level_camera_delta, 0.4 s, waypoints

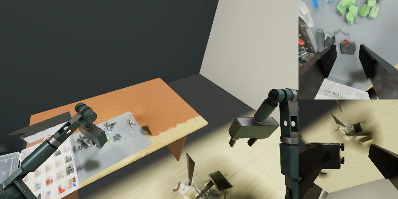R 424 585 363, 1 100 -1, 100 -1 2, 80. L -283 696 425, 0 100 2, 85 1 -53, 40. Base. Camera 725, 0 66 75, 100 0 0

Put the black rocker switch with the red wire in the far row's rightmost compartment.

R500500500500500500500 L501511500498500500492 B500500500
